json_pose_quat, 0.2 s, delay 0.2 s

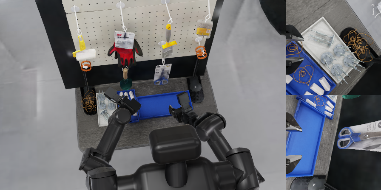R 471 -127 152, 73 19 -66, 25 -97 1, 51. L 507 155 85, 25 27 -93, 74 -68 0, 35. Camera -262 144 1761, 45 -6 -89, -14 -99 0
{"right": {"position": [0.471, -0.127, 0.152], "rotation": [0.050, -0.902, -0.115, -0.412], "gripper": 0.051}, "left": {"position": [0.507, 0.155, 0.085], "rotation": [0.076, -0.899, -0.395, -0.173], "gripper": 0.035}}

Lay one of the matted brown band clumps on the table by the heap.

{"right": {"position": [0.470, -0.127, 0.152], "rotation": [0.051, -0.903, -0.116, -0.412], "gripper": 0.050}, "left": {"position": [0.511, 0.219, 0.081], "rotation": [0.068, -0.915, -0.355, -0.178], "gripper": 0.000}}
